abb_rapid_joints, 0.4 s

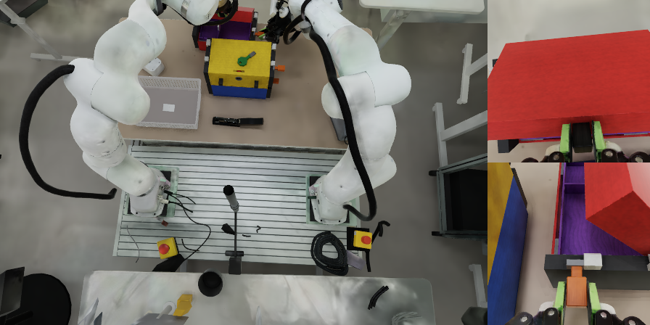R joints 29 23 -13 -105 68 126 -109, 623 -71 110, 7 76 -64, 100 -9 0, 20. L joints -30 14 2 -99 11 134 -27, 648 92 198, 36 -4 -93, -9 -100 0, 19. Camera -173 -29 1164, 22 1 -98, 4 -100 0
T_ROB_R: MoveAbsJ [28.6,22.6,-12.7,-105.3,67.8,126.1,-108.9], vmax, fine, tool0;
T_ROB_R: g_MoveTo 19.8;
T_ROB_L: MoveAbsJ [-29.6,14.3,2.3,-99.0,11.0,133.6,-26.9], vmax, fine, tool0;
T_ROB_L: g_MoveTo 19.3;

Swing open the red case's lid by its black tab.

T_ROB_R: MoveAbsJ [28.6,22.6,-12.7,-105.3,67.8,126.2,-108.8], vmax, fine, tool0;
T_ROB_R: g_MoveTo 0.4;
T_ROB_L: MoveAbsJ [-30.2,17.0,4.3,-95.6,16.7,142.1,-30.0], vmax, fine, tool0;
T_ROB_L: g_MoveTo 0.0;
